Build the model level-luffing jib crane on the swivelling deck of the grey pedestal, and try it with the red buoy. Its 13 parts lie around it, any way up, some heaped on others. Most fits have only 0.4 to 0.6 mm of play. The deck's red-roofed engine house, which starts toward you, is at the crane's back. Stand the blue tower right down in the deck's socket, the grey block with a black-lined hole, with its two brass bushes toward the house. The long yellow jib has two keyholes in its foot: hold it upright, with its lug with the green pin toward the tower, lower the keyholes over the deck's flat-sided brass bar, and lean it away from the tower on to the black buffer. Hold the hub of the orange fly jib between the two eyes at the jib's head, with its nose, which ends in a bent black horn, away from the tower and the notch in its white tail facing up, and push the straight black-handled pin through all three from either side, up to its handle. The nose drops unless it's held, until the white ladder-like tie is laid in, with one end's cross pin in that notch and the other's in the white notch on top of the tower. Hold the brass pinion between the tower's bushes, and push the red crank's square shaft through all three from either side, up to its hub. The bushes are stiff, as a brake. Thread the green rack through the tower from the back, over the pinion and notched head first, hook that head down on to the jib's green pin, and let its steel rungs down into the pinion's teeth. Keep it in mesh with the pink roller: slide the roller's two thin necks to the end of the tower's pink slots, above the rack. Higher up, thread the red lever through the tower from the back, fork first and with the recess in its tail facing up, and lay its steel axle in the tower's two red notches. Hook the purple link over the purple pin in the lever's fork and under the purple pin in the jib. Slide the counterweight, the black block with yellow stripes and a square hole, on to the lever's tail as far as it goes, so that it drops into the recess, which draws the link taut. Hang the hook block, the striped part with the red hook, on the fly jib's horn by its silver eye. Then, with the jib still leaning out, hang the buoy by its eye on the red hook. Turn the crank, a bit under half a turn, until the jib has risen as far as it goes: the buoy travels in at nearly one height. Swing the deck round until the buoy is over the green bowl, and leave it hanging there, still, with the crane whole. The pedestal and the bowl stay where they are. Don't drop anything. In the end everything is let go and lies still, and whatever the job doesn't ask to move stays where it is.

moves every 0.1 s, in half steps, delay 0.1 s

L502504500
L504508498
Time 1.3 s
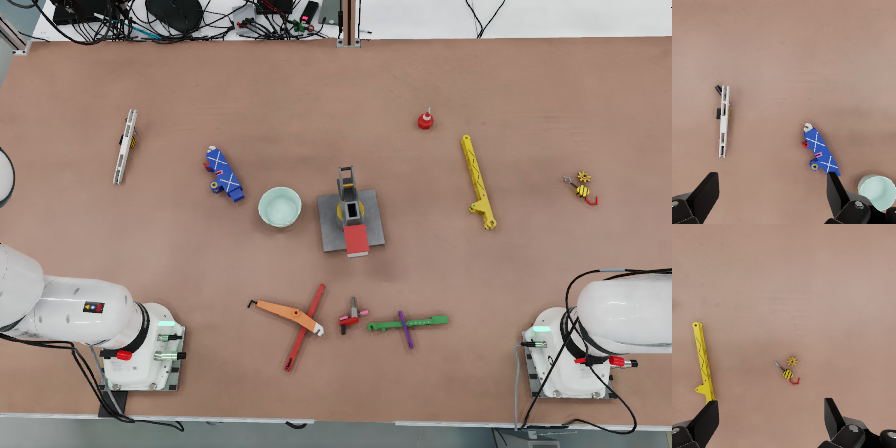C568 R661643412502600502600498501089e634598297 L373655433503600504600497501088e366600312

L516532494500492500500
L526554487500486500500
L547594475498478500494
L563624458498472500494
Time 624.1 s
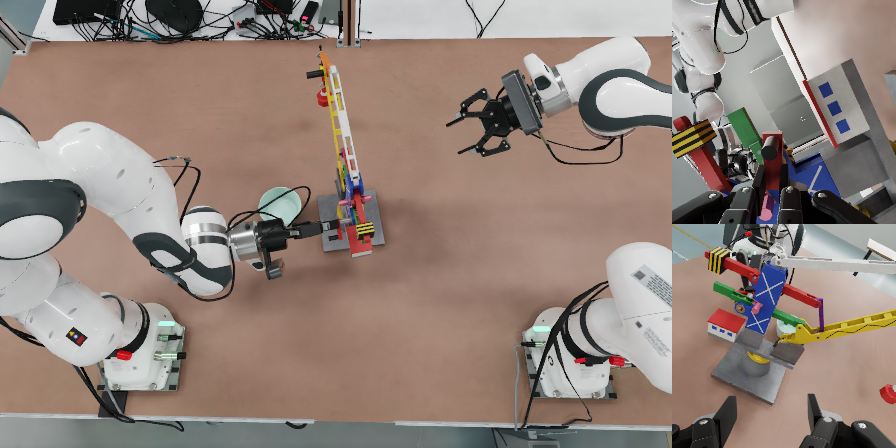C568 R556694380418557489463463585063e692633305 L491718341599500517492587548016e391604312

L504504502574500512490
L504504502574500512490
L504504502574500512490e502504512
L504504504574500512490e500504512
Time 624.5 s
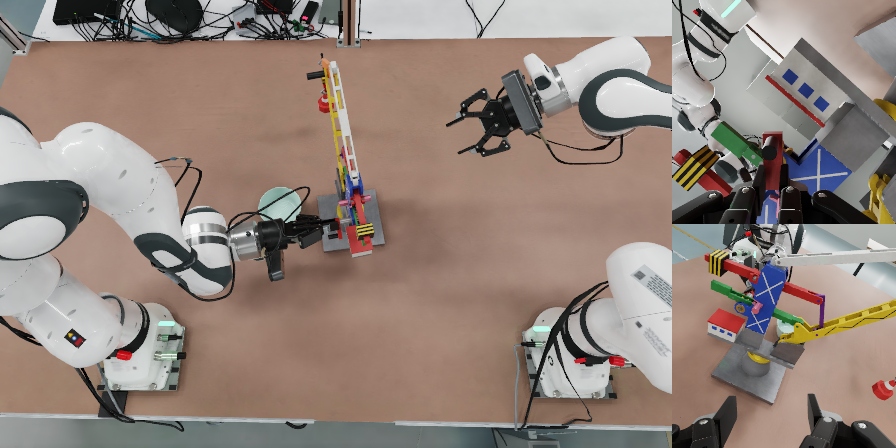C568 R556694380418557489463463585063e692633305 L491718341598500517486562577016e391604312

L504502504572502512490
L504502504572502512490
L504502504572502512490
L502502504574502512490
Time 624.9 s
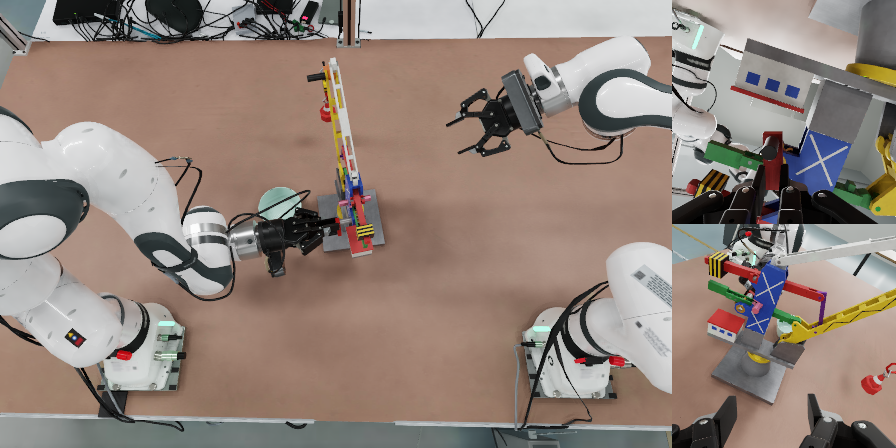C568 R556694380418557489463463585063e692633305 L491718341598500518483528595016e391605312

L502502504574502512490
L502502504574502512490
L502500504574504512490
L502500504574504514490
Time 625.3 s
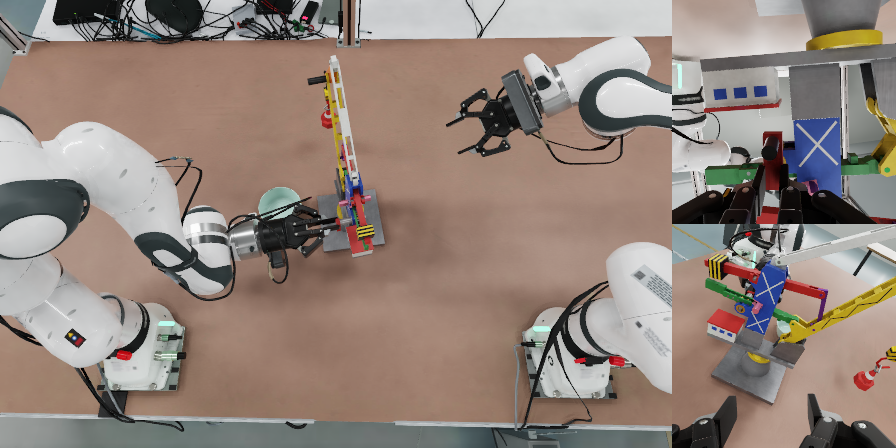C568 R556694380418557489463463585063e692633305 L491718342598500518482489598016e391605312

L502500504574504514490
L502500504570504512490
L500500504566504512490
L500500504558504510490
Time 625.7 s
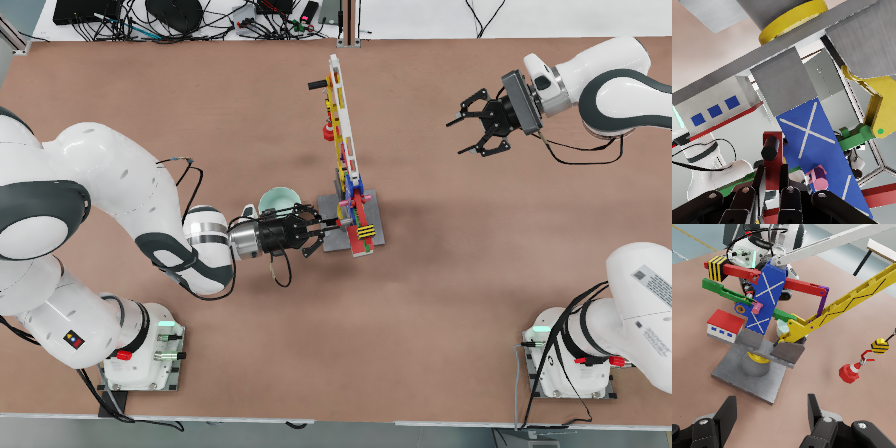C568 R556694380418557489463463585063e692633305 L492718342598500518484453587016e392605312

L500500504552504510490
L500500504544504509490
L500500504540504509490
L500500502536504509490
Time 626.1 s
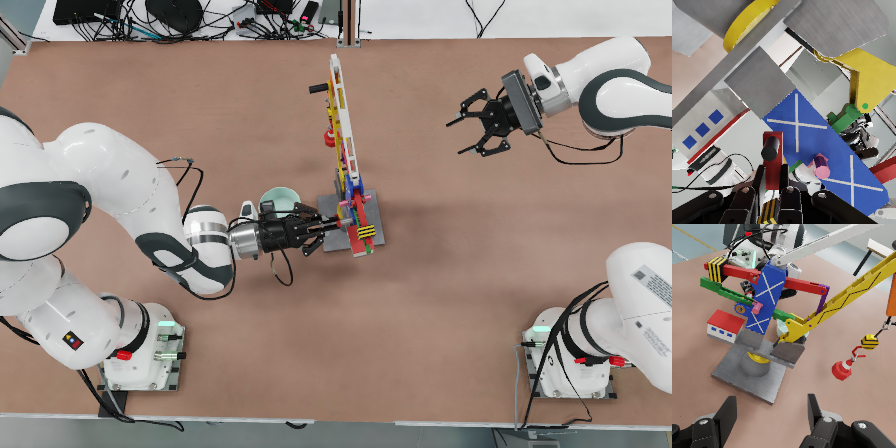C568 R556694380418557489463463585063e692633305 L492718342598499518486432572015e392605312

L500500502532504507490
L500500502528504507490e490498504
L500500502526504507490e490498504
L500500504524502507490
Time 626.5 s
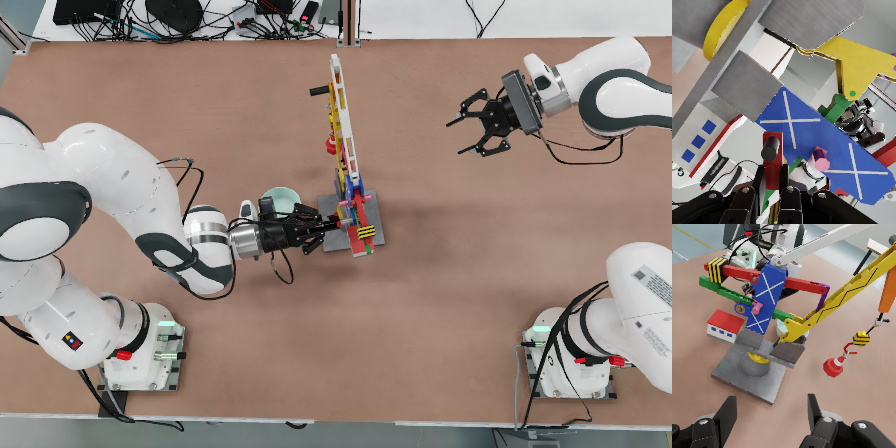C568 R556694380418557489463463585063e692633305 L492718342598499518488421560016e392605312

L500500504524504507490
L500500504522504505490
L500500504522504505490
L500500504522504507490
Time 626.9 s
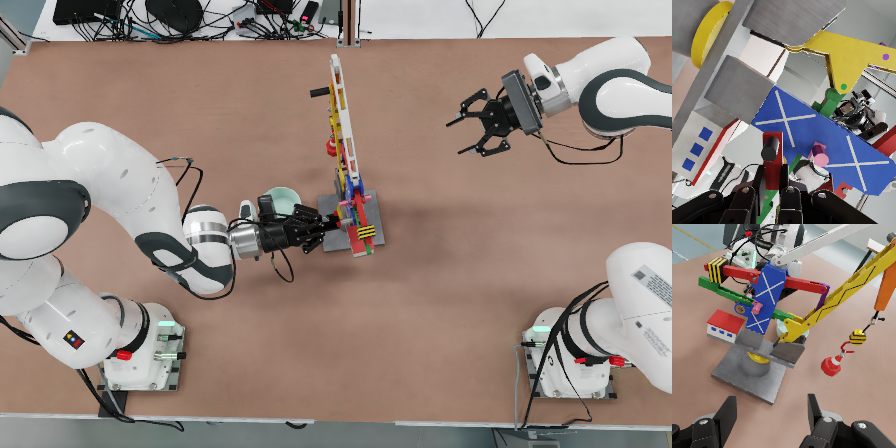C568 R556694380418557489463463585063e692633305 L492718342598499518490415552016e392605312

L500500504522504507490
L500500504520502505490
L498500504516502506490
L498500506512502506490
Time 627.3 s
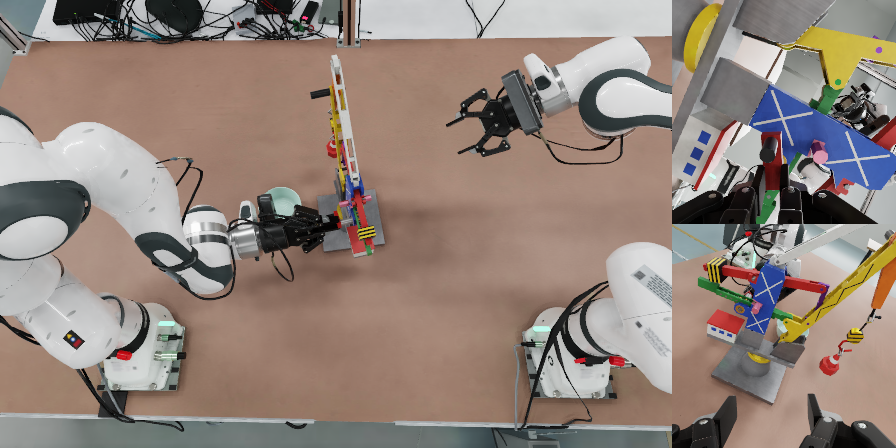C568 R556694380418557489463463585063e692633305 L492718342598499518491412547016e392605312

L498500506510502504490
L498500506510502504490
L498500506510502504490
L498500506510502504490
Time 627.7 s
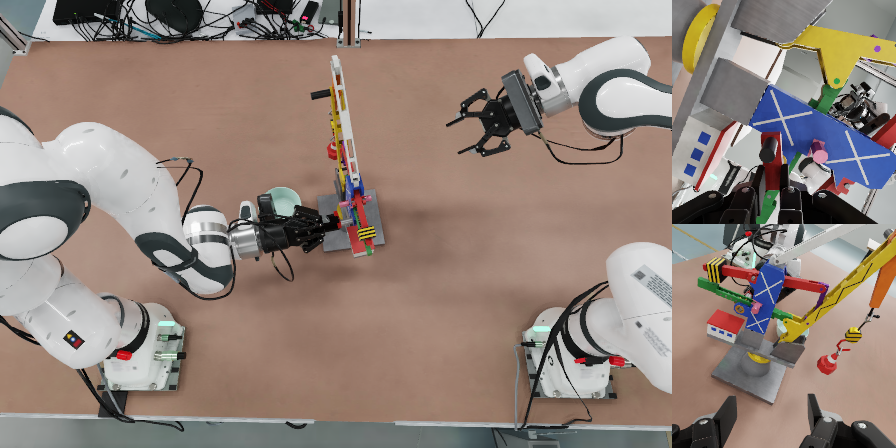C568 R556694380418557489463463585063e692633305 L492718342598499518491412546016e392605312

L498500506510502504490
L498500506508502504490
L498500506508502504490
L498500506508502504490
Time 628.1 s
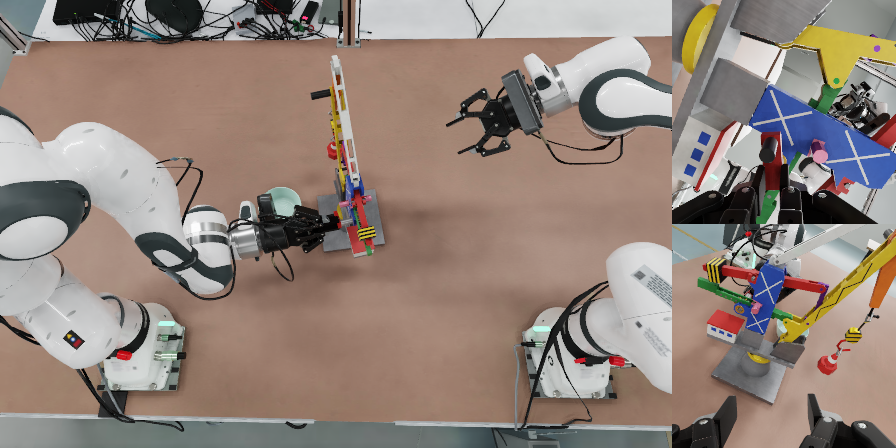C568 R556694380418557489463463585063e692633305 L492718342598499518491412546016e392605312

L498500506508502504490
L500500504504502502520
L500500500500500500520
L500500500500500500520
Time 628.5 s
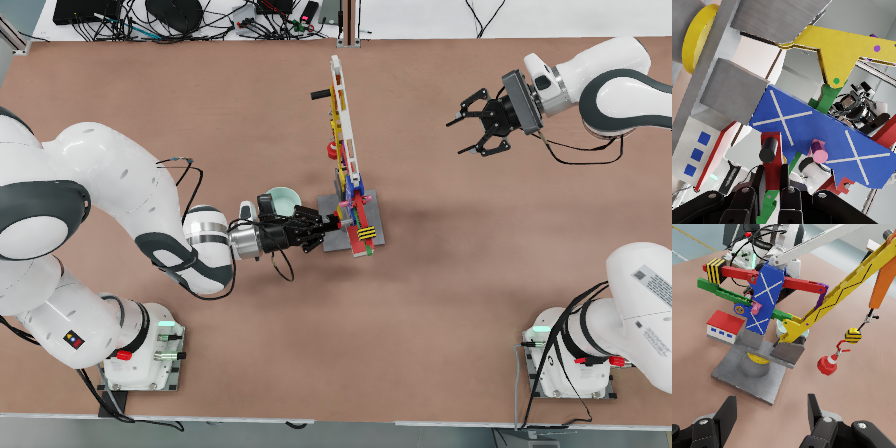C568 R556694380418556489463463585063e692633305 L492718342598499518491412546021e392605312

L500500500500500500510
L496498498
L494496498
L494494498
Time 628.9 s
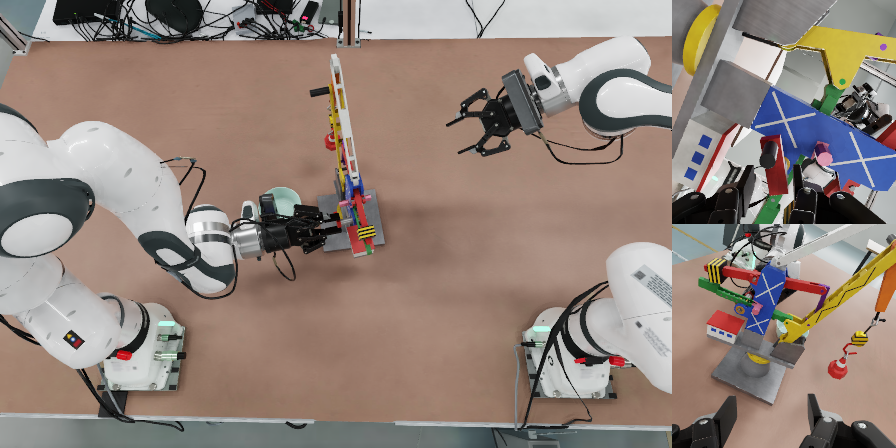C568 R556694380418556489463463585063e692633305 L493719342598499518491412546036e393605313

L492494496
L492494498
L492494498
L492494500
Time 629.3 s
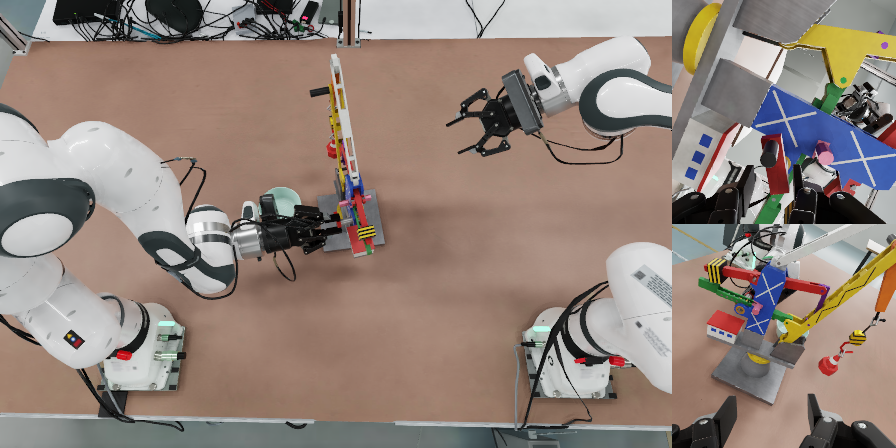C568 R556694380418556489463463585063e692633305 L493719342598499518491412546036e393605313

L492494498
L492494496
L494494496
L494494496
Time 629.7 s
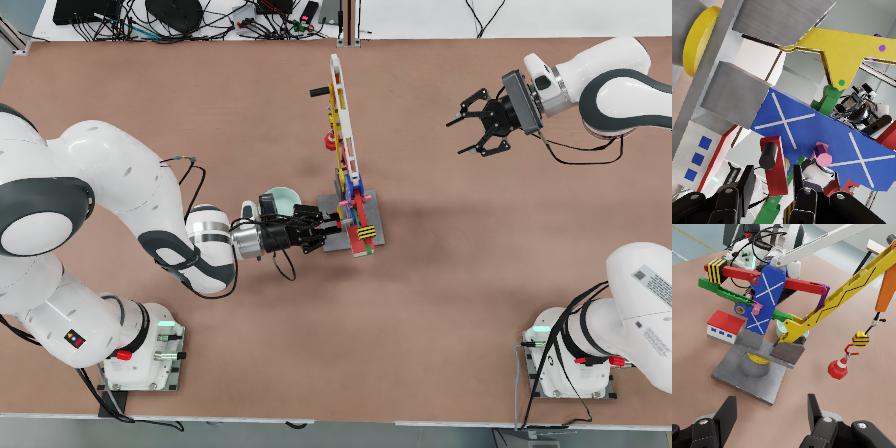C568 R556694380418556489463463585063e692633305 L493719342598499518491412546036e392605313

L496492496
L496492498
L498492498
L498494498
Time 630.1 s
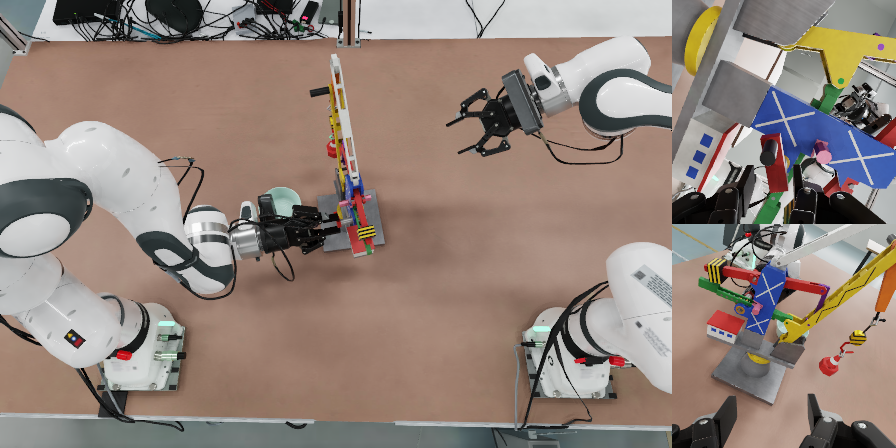C568 R556694380418556489463463585063e692633305 L492719342598499518491411546036e392605312

L500498500
hold
hold
hold
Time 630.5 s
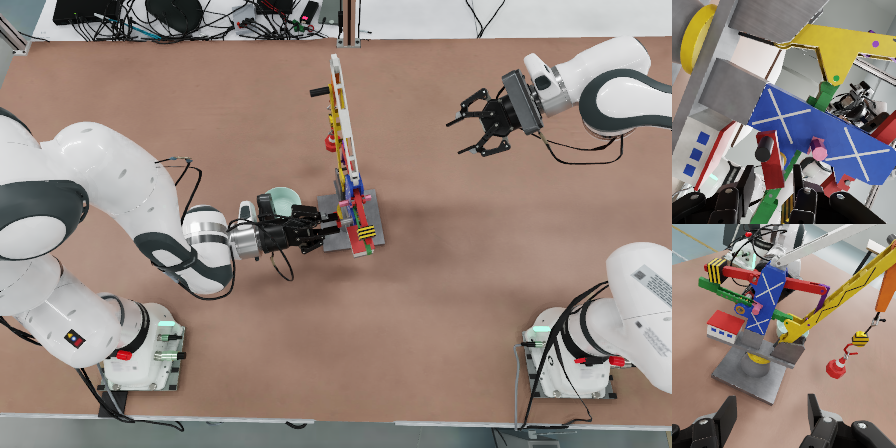C568 R556694380418556489463463585063e692633305 L492718342598499518491411545036e391604312

hold
hold
hold
hold
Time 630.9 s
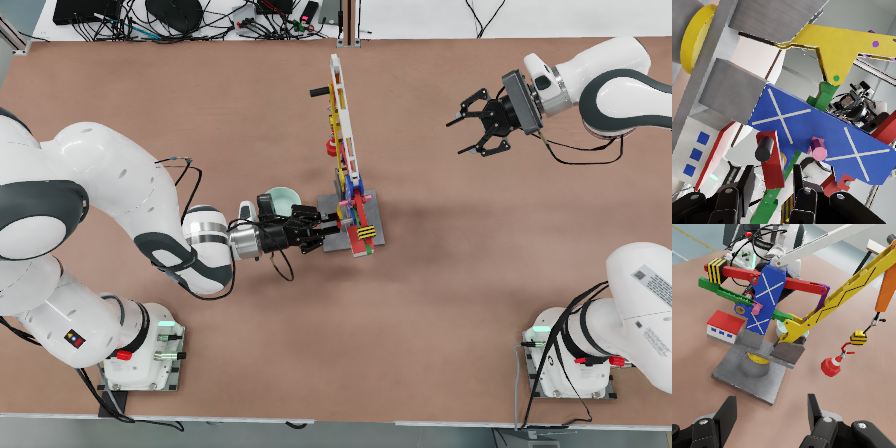C568 R556694380418556489463463585063e692633305 L492718342598499518491411545036e391604312

hold
hold
hold
hold
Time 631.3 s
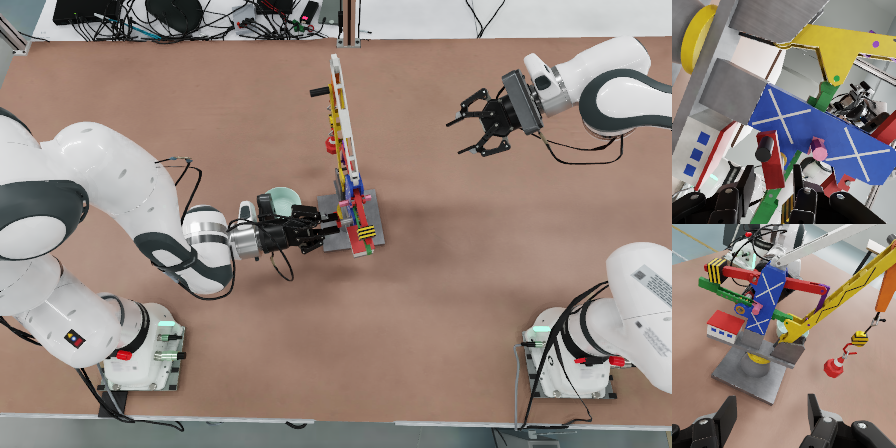C568 R556694380418556489463463585063e692633305 L492718342598499518491411545036e391604312

hold
hold
hold
hold
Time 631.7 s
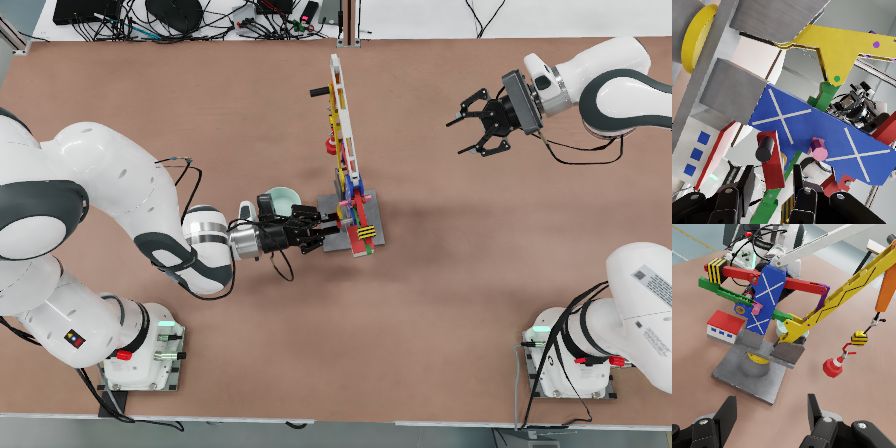C568 R556694380418556489463463585063e692633305 L492718342598499518491411546036e391604312

hold
hold
hold
hold
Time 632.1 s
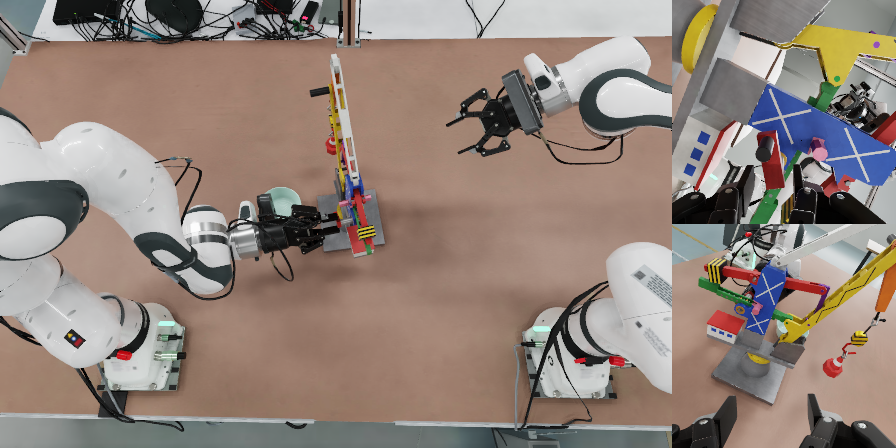C568 R556694380418556489463463585063e692633305 L492718342598499518491411546036e391604312

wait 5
R496498496 L500502500
R494496494498498498500 L498502500
R473484477492494494500 L488502496
R453470461488490492500 L478500497
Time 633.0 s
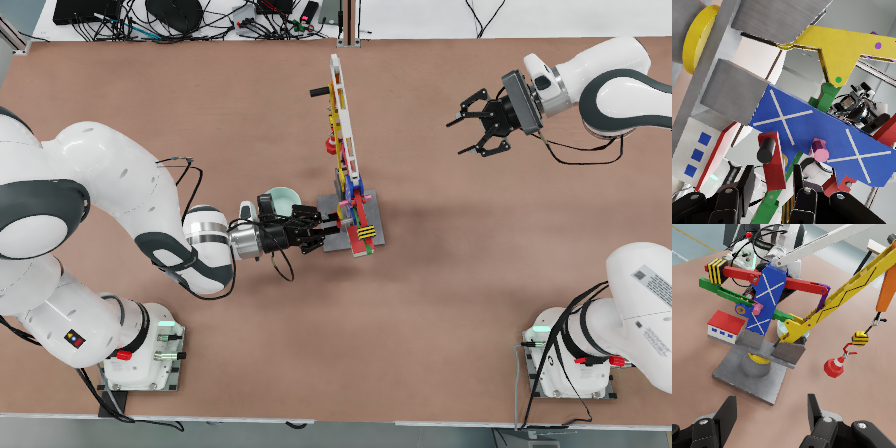C568 R556694379419557488462464585063e692633306 L492718342598499518491412546036e392605312

R420446434480484485500 L462500493
R395428413475480481500 L446498490
R383416389471478475500 L427490484
R378412374471478469500 L417478480502502496500
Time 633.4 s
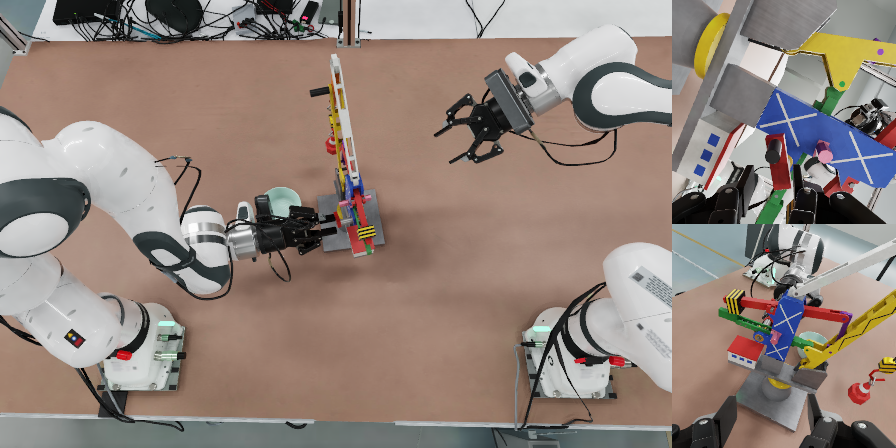C568 R545686367423558475453476585063e689631310 L489720342598501518492412547036e391605312

R386418361475478463495 L421444474504510490500
R394424355479478459495 L429412468506516486500
R405428347483478456490 L443366460507528482500
R415430340485478458495e380412500 L452332449509536478500
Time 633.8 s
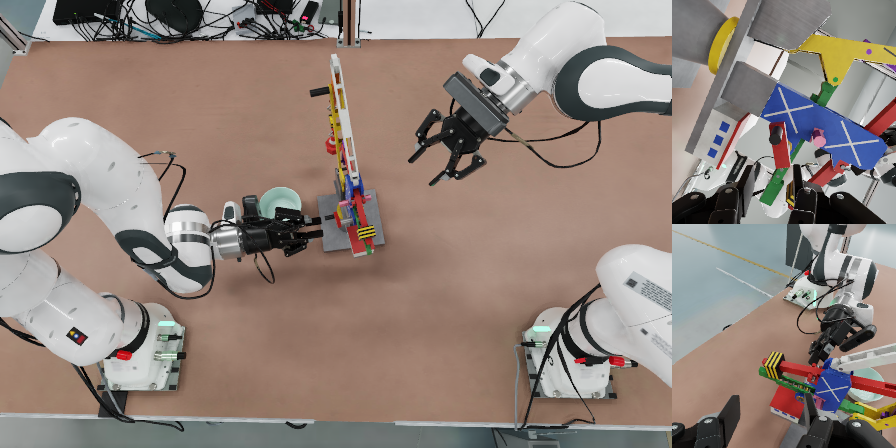C568 R530672344437563456440496580058e678625316 L481718339599499512493412547036e387603311

R425434332487478458491e382420496 L460312447515548482500
R433436326487476458500 L462306447520554485500
R441444320487474456490 L465328473524558497500
R445452318489474452494 L470352501530558509500
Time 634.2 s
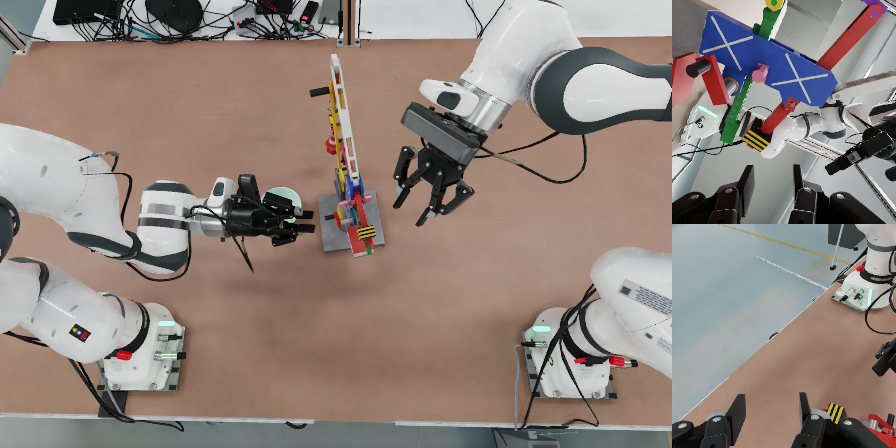C568 R522662317457570443431516571049e665616319 L478695333599491486498410543036e375597297

R447472331495472452489 L469392547535554523500
R447488343497472452494 L468426581539548533500
R442514374503474454489e328430439 L459460617539540541500
R439534398505478456494e322438423 L450482638539534547500
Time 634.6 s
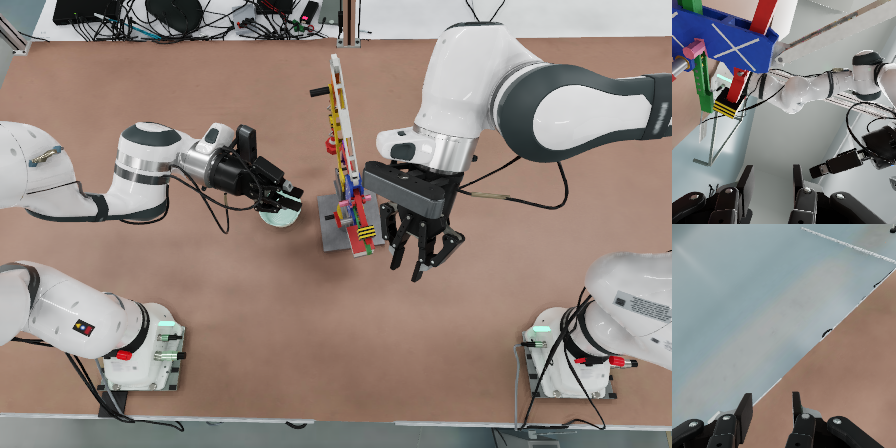C568 R518658290484574435427536559038e648609318 L473679340591507459519405525036e367596288

R434562428507480458488 L439500656538528551500
R430580446509482460494 L429512668534522551500
R433584470513486470488 L419516672532516551500
R437576484517488479494 L444514624519510535500
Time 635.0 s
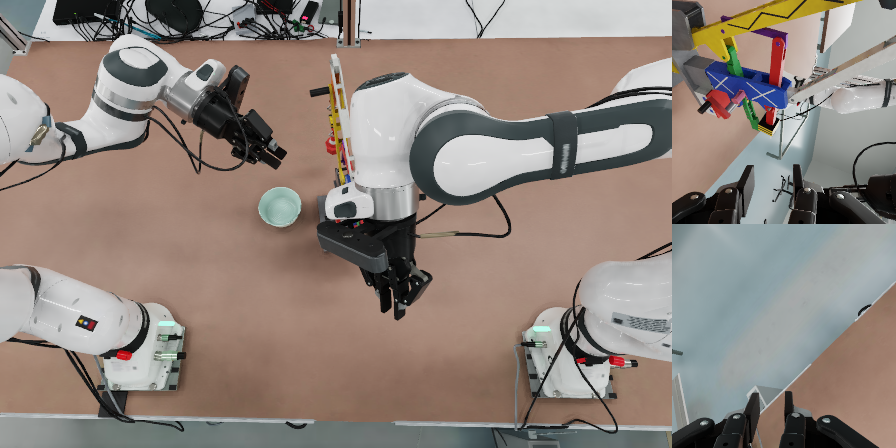C568 R513668278509574434433554551025e625604312 L462677362579540453546411501036e369597295

R440576490522488485494e387510467 L438512622519508535500
R452550489516490492500e424520502 L460510573511506524500
R456578497516488488494 L441504588515504530500
R454612503515488482494 L421500606519502535500
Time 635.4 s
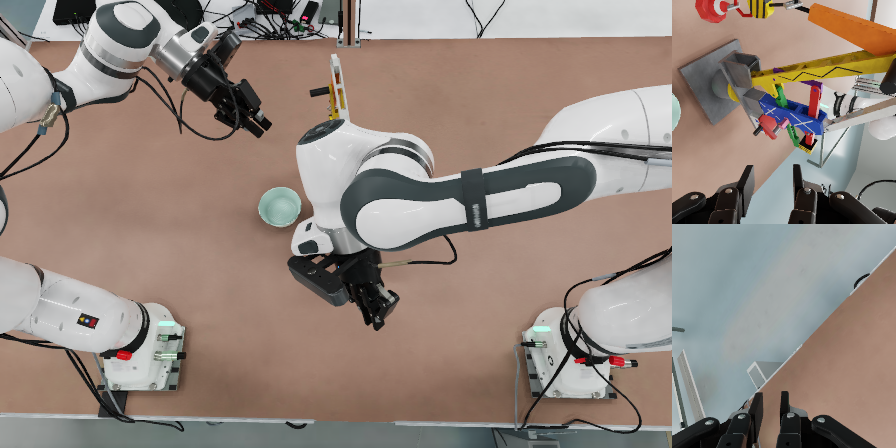C568 R507683277522580444436555554019e607604305 L453679380569558456560421491036e371598304

R450650511517488477488 L406494621521498539500
R448678512517488475494 L400488627521496537500
R453690521523486475488 L411488611517496534500
R457690533527486475494 L423492592513496530500
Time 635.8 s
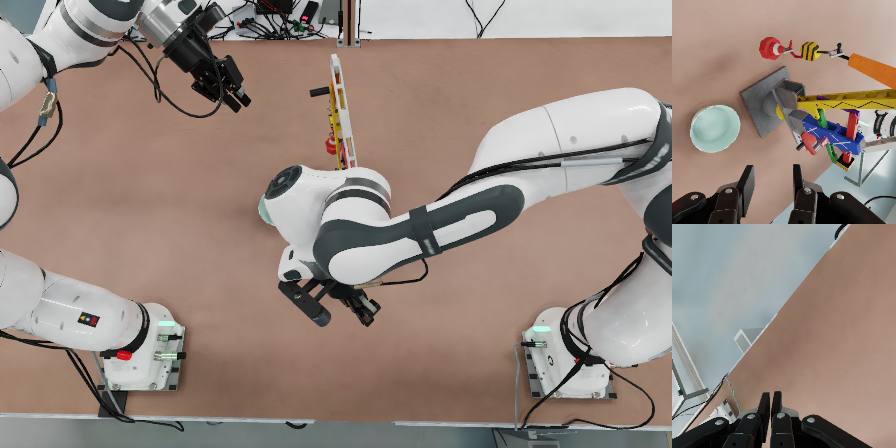C568 R506706282538583460440555558007e593613313 L439678397557574466574435483036e371599308

R463674551535484479493 L444494566509498522500
R468658565541482481500 L459496547504500516500
R472628583550478483500 L475498525502500510500
R475604593556476482500 L482498511500502508500
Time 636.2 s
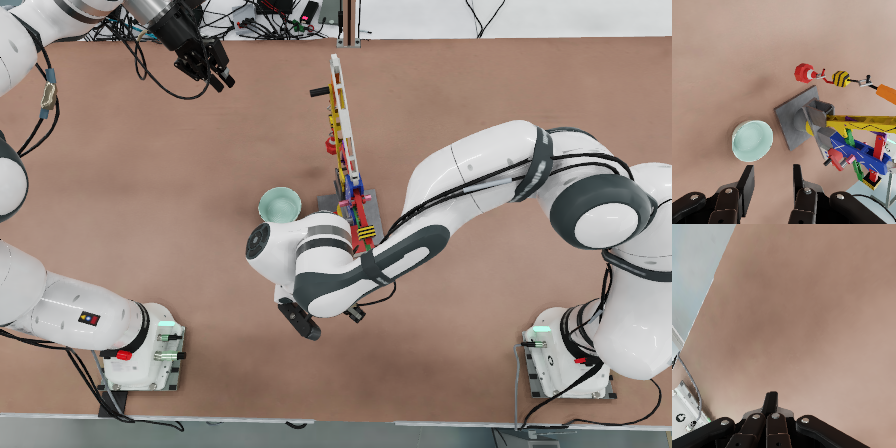C568 R504737291552583482442551564000e576629316 L431677408550582472581444481036e371600312

R467568605560474486500 L488498502498502506500
R459544611564472488500 L492498498
R445504612566470492500 L494498496
R435476612566470496500 L494500494
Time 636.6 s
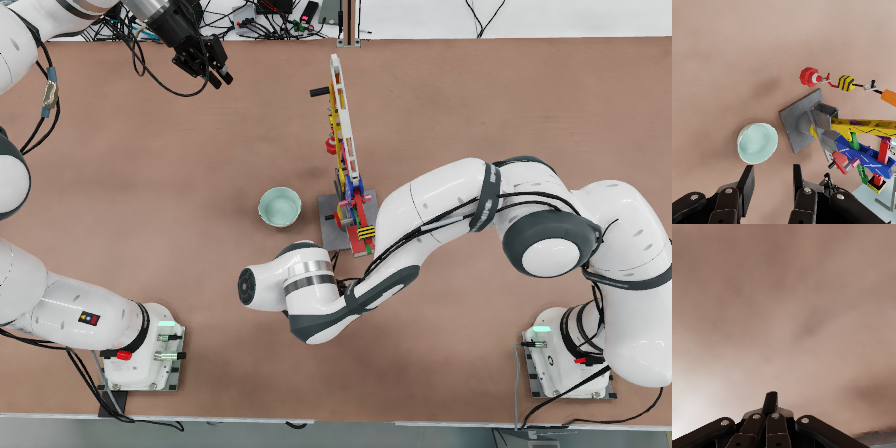C568 R503753308560578517436534569000e564640310 L430677410549583473582446481036e371601313

R423442596564470500500 L494500494
R418420582560472502500 L496498494
R428414560548476505500 L498498494
R441416544538482505500 L498498494
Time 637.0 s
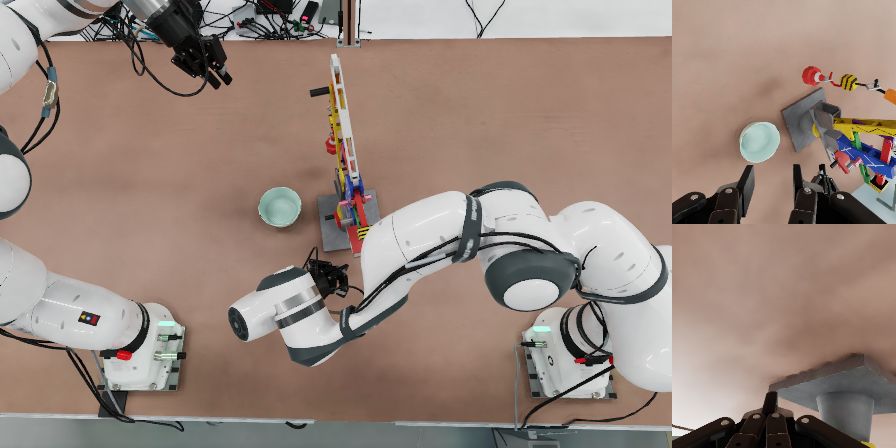C568 R495748324555565552425511565000e558644301 L429677410548584472583447481036e372601314

R475432531524488503500 L500498496
R503446526516492504500
R521458519508496502500
R534462515504496502500
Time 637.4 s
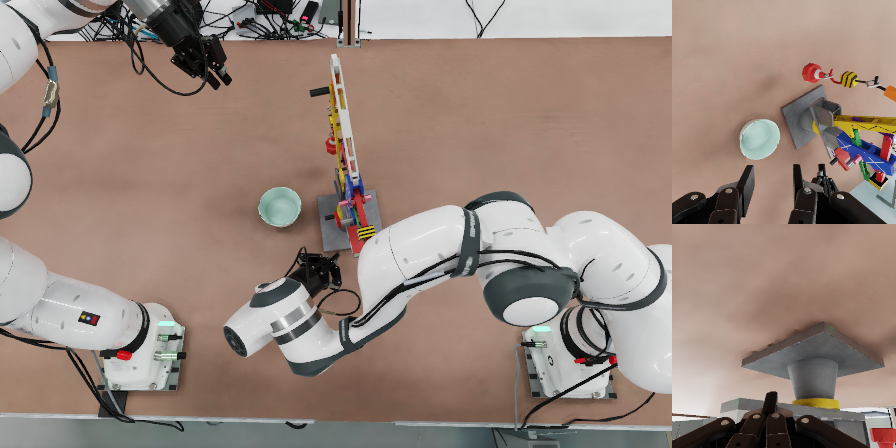C568 R491743329551558564421501562000e557644297 L429677409547583471583447481036e372601314

R530462511e530440495
R524462507
R514464504498494504500
R508468496498496504500
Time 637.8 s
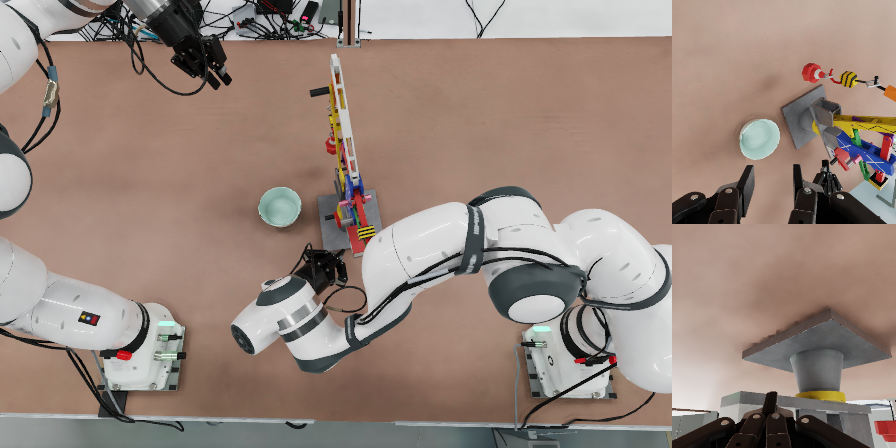C568 R494742331552555565421501562000e558642297 L429677409547583471583447481036e372601314

R504470494496496504500
R502474492496498504500
R502474494496498504500
R502474494496498504500
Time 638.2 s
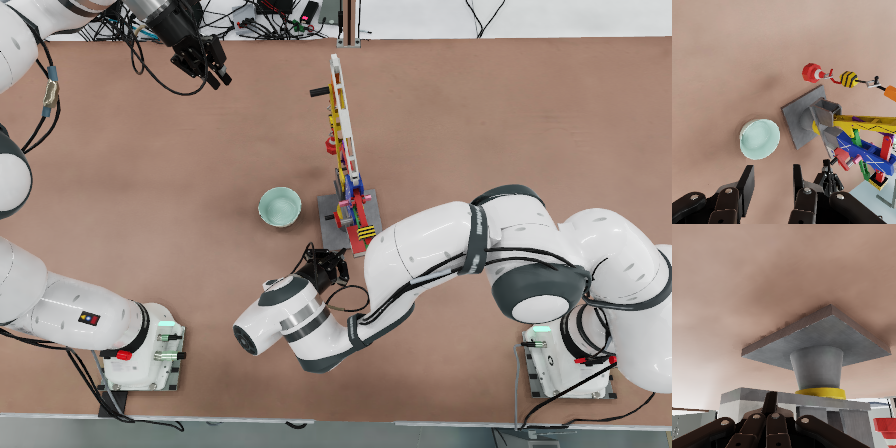C568 R495741331551555566421500561000e559640297 L429677409547583471583447481036e372601314

R502476494
R502480494
R502490496
hold
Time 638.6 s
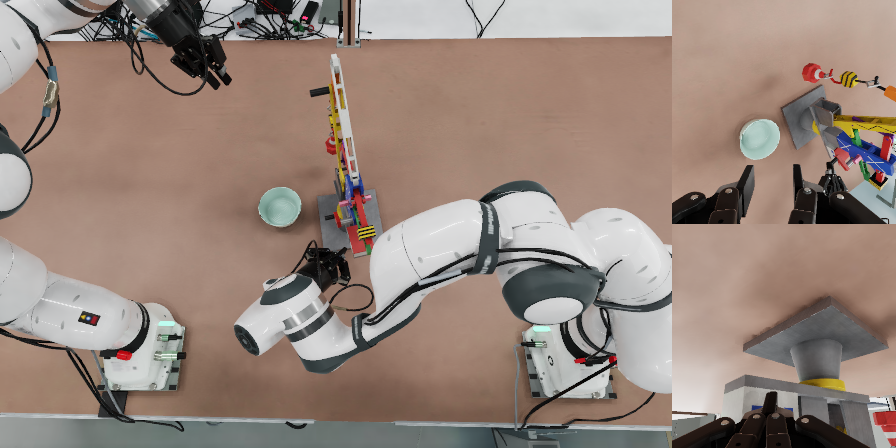C568 R495738330549557566421499561000e561637296 L429677409547583471583447481036e372601314

R498506500
R496508502
R496506500
R496506500
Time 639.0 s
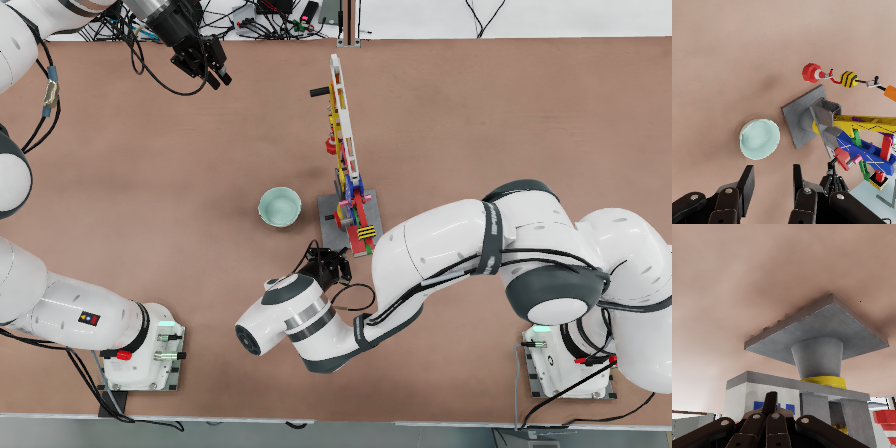C568 R495737330549557566420499560000e562636296 L429677409547583471583447481036e372601314

R494506498
R494506498
R494506498
R496506498
R496506500
R494504500
R494502500
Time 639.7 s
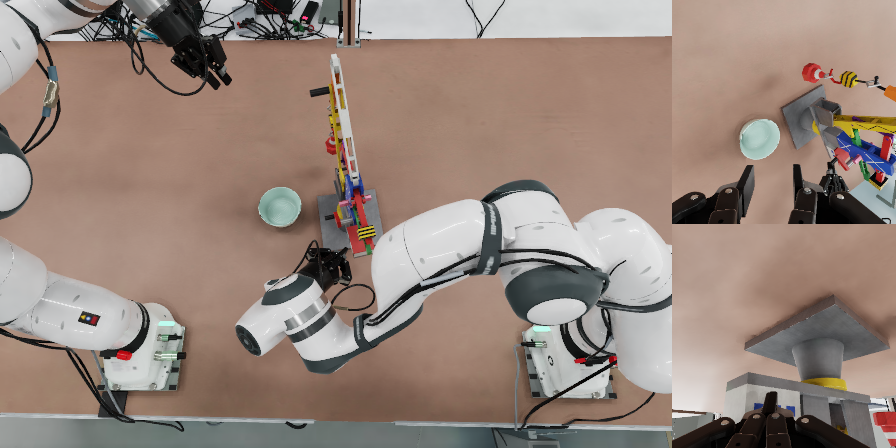C568 R496738330549557566420500560000e561636296 L429677409547583471583447481036e372601314

R494500500
hold
hold
hold
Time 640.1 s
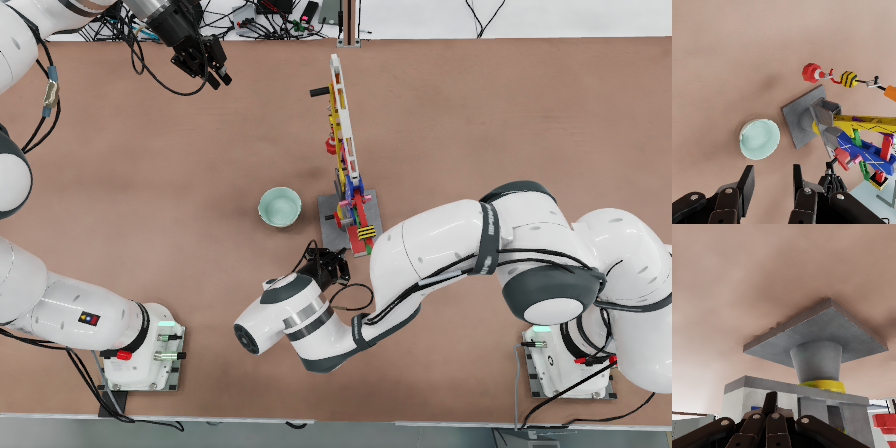C568 R495738330549558565420500560000e561637296 L429677409547583471583447481036e372601314

R502496500
R504496500
R504496500
R506496500
R510496502
R514496502
R520496503500498498500
R526496503500496498500
R532496503500490498500
R538494505500484500500
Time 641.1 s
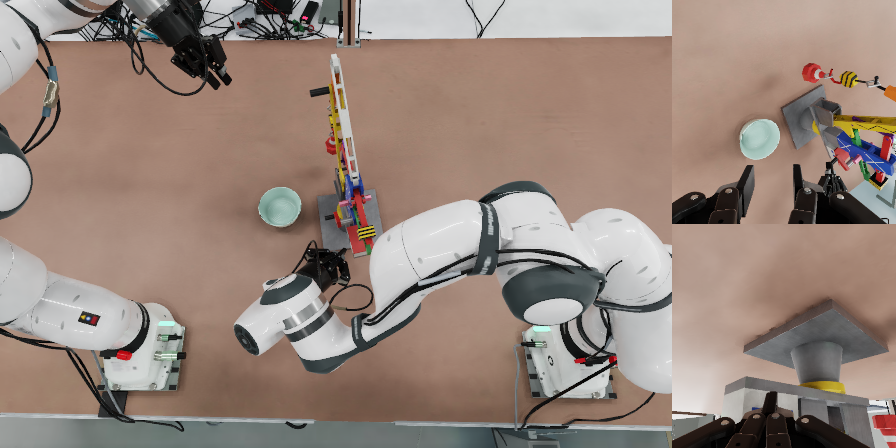C568 R495739330549557565420500560000e561637296 L429677409547583471583447481036e372601314

R540490507502478502500
R540486513502474504500
R540482515504470504500
R543480517504468504500
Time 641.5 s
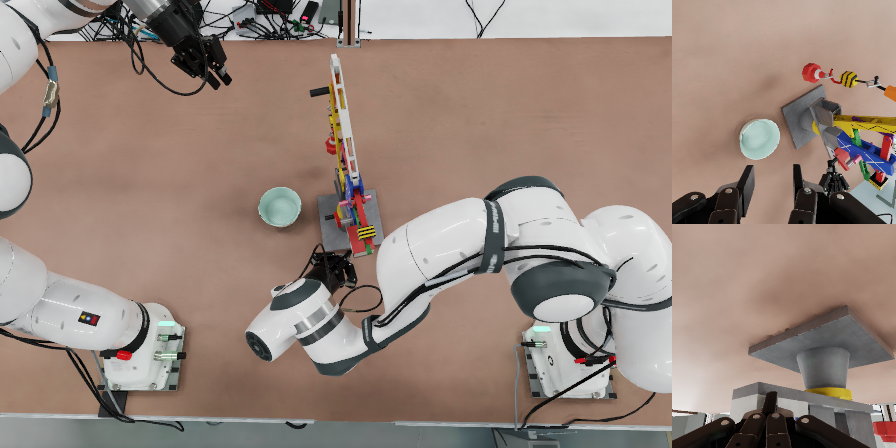C568 R498740329546558568416502555000e563633297 L429677409547583471583447481036e372601314

R547480519504468502500
R555482520504468502500
R559482522504468500500
R561482524504468500500
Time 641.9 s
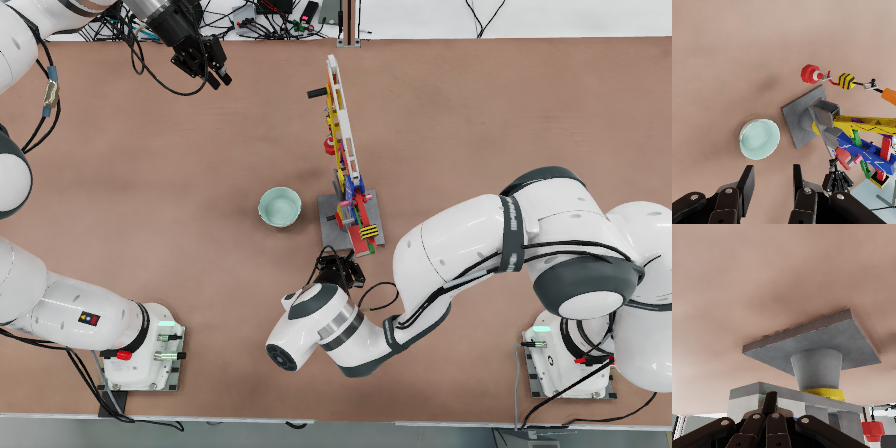C568 R500740329535558573410501543000e568627297 L429677409547583471583447481036e372601314

R563480526504466500500
R563480528504466500500
R565480530504466502500
R565480530504466502500
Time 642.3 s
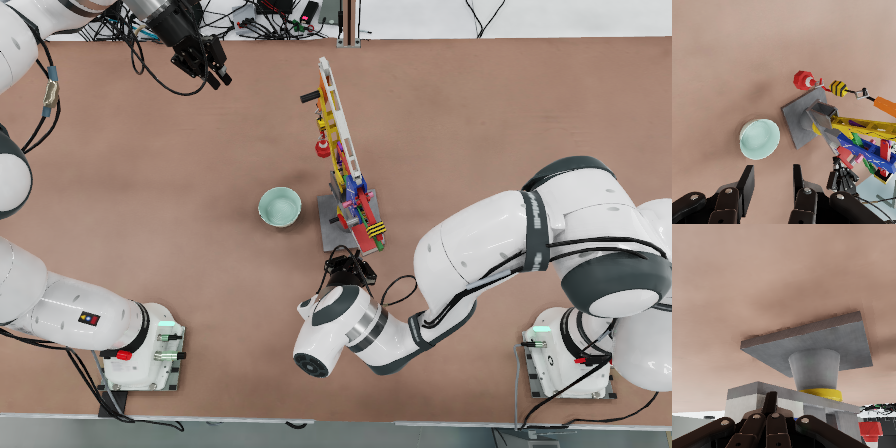C568 R504740330525559577405501530000e574621296 L429677409547583471583447481036e372601314

R567480532504464500500
R569480534504464500500
R569480534504462500500
R569480534504462500500
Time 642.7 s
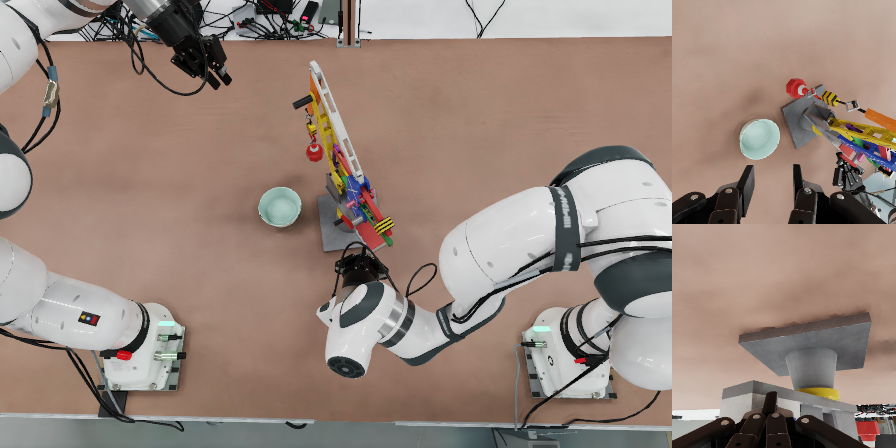C568 R508740332511559580401500514000e581614295 L429677409547583471583447481036e372601314

R571480534504464500500
R571480536504466500500
R569480536504468500500
R567480536502468500500
